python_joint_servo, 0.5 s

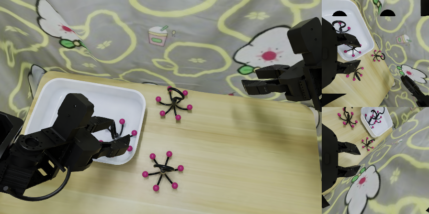R joints -55 -58 29 -115 -96 84 -12, 484 -190 226, 40 41 -82, 71 -71 0, 46. L joints 48 90 55 -156 132 43 51, 296 143 204, 48 -30 -82, -54 -84 0, 55. Camera 157 10 772, 36 5 -93, 14 -99 0
right.servo_j([-0.965, -1.014, 0.507, -2.004, -1.674, 1.473, -0.214])
right.gripper.move(0.046)
left.servo_j([0.837, 1.566, 0.959, -2.731, 2.296, 0.748, 0.894])
left.gripper.move(0.055)

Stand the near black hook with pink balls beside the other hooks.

right.servo_j([-1.034, -1.068, 0.615, -2.009, -1.693, 1.402, -0.197])
right.gripper.move(0.047)
left.servo_j([0.960, 1.610, 0.841, -2.719, 2.292, 0.453, 1.140])
left.gripper.move(0.056)
